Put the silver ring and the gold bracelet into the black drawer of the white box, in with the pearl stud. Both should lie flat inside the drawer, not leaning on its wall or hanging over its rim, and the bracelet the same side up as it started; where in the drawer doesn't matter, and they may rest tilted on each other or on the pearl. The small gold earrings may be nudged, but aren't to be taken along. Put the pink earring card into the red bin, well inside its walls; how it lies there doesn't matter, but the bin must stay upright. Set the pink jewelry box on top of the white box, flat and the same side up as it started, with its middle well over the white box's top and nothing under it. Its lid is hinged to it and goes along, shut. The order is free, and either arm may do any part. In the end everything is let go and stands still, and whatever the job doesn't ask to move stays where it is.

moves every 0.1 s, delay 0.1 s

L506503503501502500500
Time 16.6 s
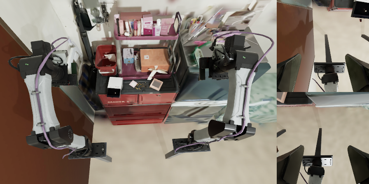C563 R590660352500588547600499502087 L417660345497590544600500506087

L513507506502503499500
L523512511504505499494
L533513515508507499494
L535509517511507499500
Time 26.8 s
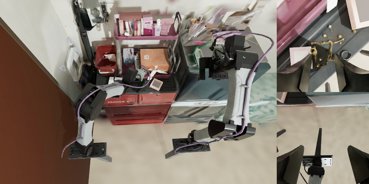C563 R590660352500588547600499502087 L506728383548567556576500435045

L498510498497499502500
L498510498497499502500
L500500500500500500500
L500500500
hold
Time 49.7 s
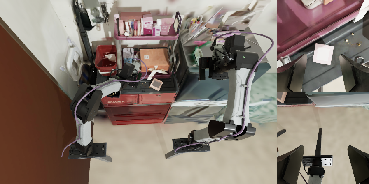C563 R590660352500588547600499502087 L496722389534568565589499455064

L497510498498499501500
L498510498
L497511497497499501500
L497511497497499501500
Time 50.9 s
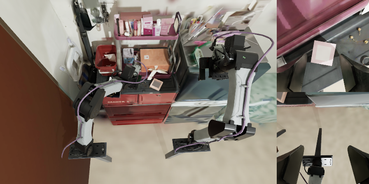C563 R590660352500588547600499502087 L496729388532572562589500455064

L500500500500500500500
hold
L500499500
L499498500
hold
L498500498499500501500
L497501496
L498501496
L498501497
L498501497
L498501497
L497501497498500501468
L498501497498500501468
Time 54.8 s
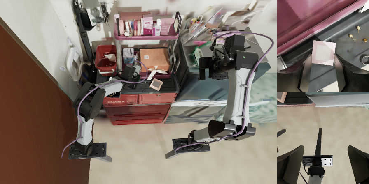C563 R590660352500588547600499502087 L496729388532573561589499454044

L499498502
L499498502
L499498502
L499499502
L499498502
L500491501503499498490
L500483501504499497490
L501462499508499495490
L502441498513499493490
L491424496514496492490
L481417497514494492490
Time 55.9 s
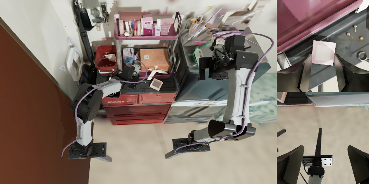C563 R590660352500588547600499502087 L495719387534568565589499454044

L462430494508489495490
L446448491502485498490
L438466492497483500490
L441476491495483500490
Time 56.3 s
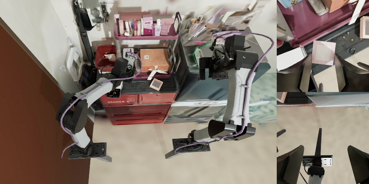C563 R590660352500588547600499502087 L484698385530563572592499462044

L450478490496485500490
L467479493498489499490
L467472496500489498490
L464466498502488497490
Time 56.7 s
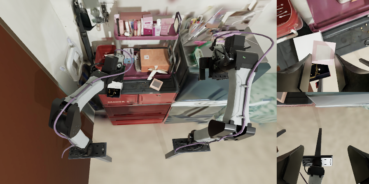C563 R590660352500588547600499502087 L472697382521570569596500471044

L457460499503487497490
L466463500504489497490
L468464505503488497490
L466466509502487498490
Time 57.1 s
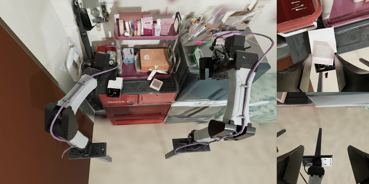C563 R590660352500588547600499502087 L462690382514571569598500480044

L459466512501484499490
L467475511501486499490
L474487519499488498490
L478495528498490497490
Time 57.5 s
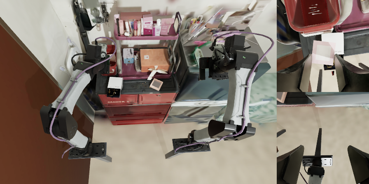C563 R590660352500588547600499502087 L452681385507570571600500490044

L478495534499490497490
L483495538500491496490
L491495541501492496490
L496497540502494496490
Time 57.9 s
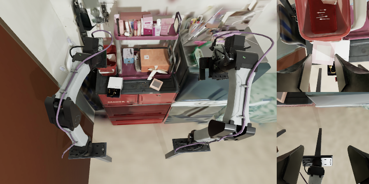C563 R590660352500588547600499502087 L448680397502572569600500497044

L497501541502494496490
L496502540501493496490
L495499540502493495490
L495499528502493496490
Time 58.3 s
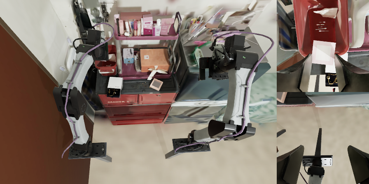C563 R590660352500588547600499502087 L449681410502572569600498499044

L494500521501494496490
L494500520501494497490
L494498523502494497490
L493502520501494497490
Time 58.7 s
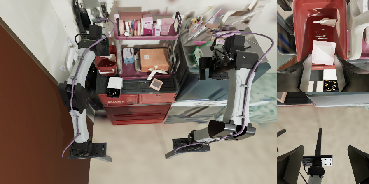C563 R590660352500588547600499502087 L450681416502572570600497501044

L492503516500494497490
L492502514501495498490
L492501511501495498490
L492502511501495498490
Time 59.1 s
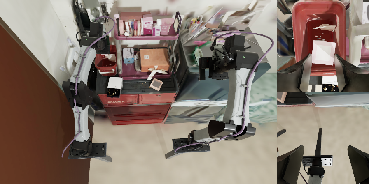C563 R590660352500588547600499502087 L450682419501573569600496502044

L492501513502495498490
L492502515502495498490
L492502513501495498490
L492502510501495498490
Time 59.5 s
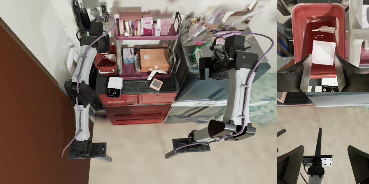C563 R590660352500588547600499502087 L450681421501572569600496502044

L492503506501495498490
L491503504501495498490
L491502505501495498490
L491500506502495498490
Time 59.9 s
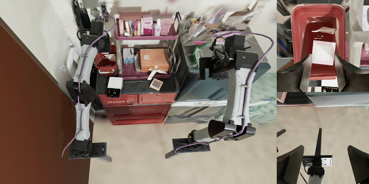C563 R590660352500588547600499502087 L450683421501573568600496503044

L491498506502495498490
L492498507503495498490
L492497507503495498490
L492498508503495498490
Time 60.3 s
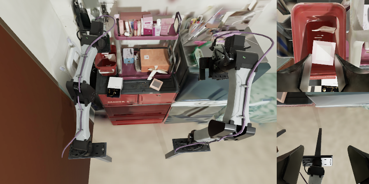C563 R590660352500588547600499502087 L450682421501573568600496503044

L492499508503495498490
L492498508503495498490
L492498508503496498490
L492498508503496498490
L492498508503496498490
L492498508503496498490
L492498507503496498490
L493498507503496499490
L496498507503497499490
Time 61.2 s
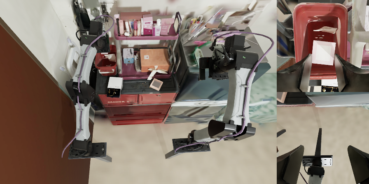C563 R590660352500588547600499502087 L448682421500573568600495505044

L499499507503498499490
L499498506503498499490
L499498506503498500490
L499499506503499500490
L499498506503499500490
L499499506503499500490
L499498507503499500490
L499498507503499500490
L499503507502499500490
L499508508501498500490
L499521509499498500490
L499534511496498500490
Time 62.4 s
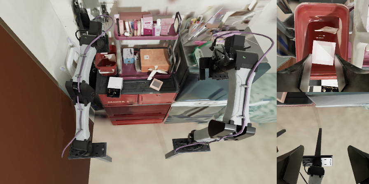C563 R590660352500588547600499502087 L448683421500574567600495506044

L499546511494498500490
L499553512492498501490
L499553510492498501490
L499550509493498501490
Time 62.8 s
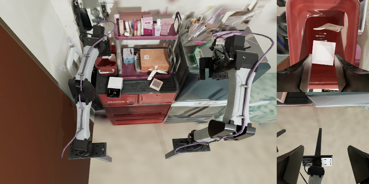C563 R590660352500588547600499502087 L448699423498581559600497507044

L498542506494498501490
L498533505496498501490
L498529505496498501490
L498521505
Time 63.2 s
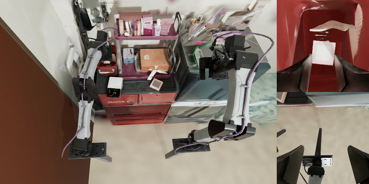C563 R590660352500588547600499502087 L448711423497585553600498507044

L498519504
L498516501498498501490
L498516501
L498512503499498500490
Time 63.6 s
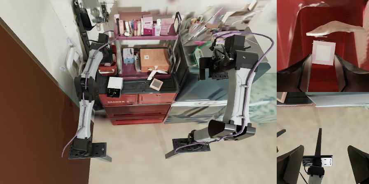C563 R590660352500588547600499502087 L448715423497586550600499507044

L498514503
L499514503
L498514502499499500490
L498515501498499500490
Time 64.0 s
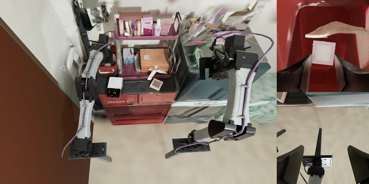C563 R590660352500588547600499502087 L448717423497587550600499508044

L498517501
L498516501
L499512502
L498510502
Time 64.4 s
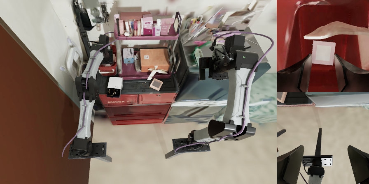C563 R590660352500588547600499502087 L448719423497587549600500508044

L498510502
L498509502
L499508502
L499509502
L498508502
L498508502
L498509502
L498508502
L498508502
L498508502
L498508502
L498508502
L499508502
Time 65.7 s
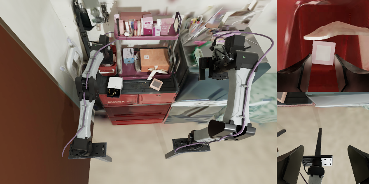C563 R590660352500588547600499502087 L448720423496588548600500508044

L499507502
L500505502
L500503502
L500503501
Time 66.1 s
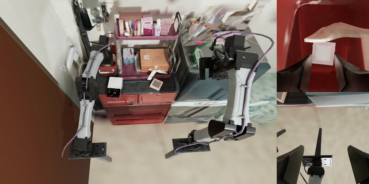C563 R590660352500588547600499502087 L448721423496588548600500508044

L500502502
L500501502
L500501501
L501500502
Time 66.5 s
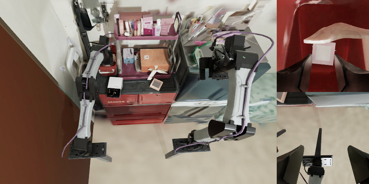C563 R590660352500588547600499502087 L448722423496588547600500508044

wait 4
L500499501
L500498501501500500514
L500498501501500500513
L500499500501500501511
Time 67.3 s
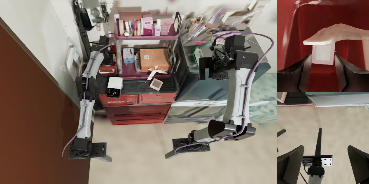C563 R590660352500588547600499502087 L448722423496588548600500509055

hold
hold
L500494501
L500493501
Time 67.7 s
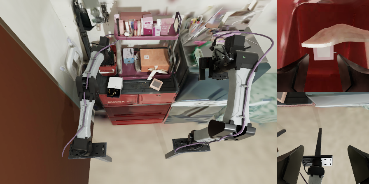C563 R590660352500588547600499502087 L448723423496588547600500509056

L500493500
L501493500
L501493500
L501493500
L501493500
L501493500
L501493500
L501493500
L501493500
L501493500
L501493500
L501493500
L501493500
L501493500
L501493500
L501493500
L501493500
L501493500
L501493500
L501494500
L501494500
L501494500
L501494500
L501494500
R495504503501501500500 L501486500502500499500
R489508506503503501500 L502478501504500499500
R480516512506505501500 L502463502507500499500
R474518517510508501500 L502448502509500499500
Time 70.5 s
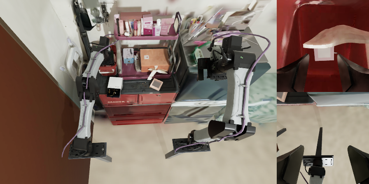C563 R587664353499589545600500503087 L447723423495588548600500509056

R473515521513511501500 L502436503512500498500
R473513526516513501500 L501428502514500498500
R474513529517515502500 L501425499514500498500
R474514530517516502500 L501427498514500498500
